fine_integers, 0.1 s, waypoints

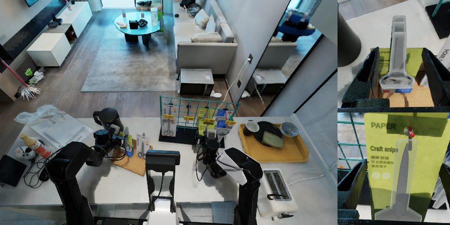R 453 -207 268, 98 -4 -20, -5 -100 0, 82. L 434 262 217, 83 -27 -49, -31 -95 -1, 48. Camera -43 -19 1051, 62 2 -79, 6 -100 1
45306,-20706,26754,24128,-583,19684,8230,43440,26220,21701,25551,-4092,14935,4807

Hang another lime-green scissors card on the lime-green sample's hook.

45813,-20820,26702,24144,-601,19619,4138,43786,26018,21726,25507,-4051,15004,4791
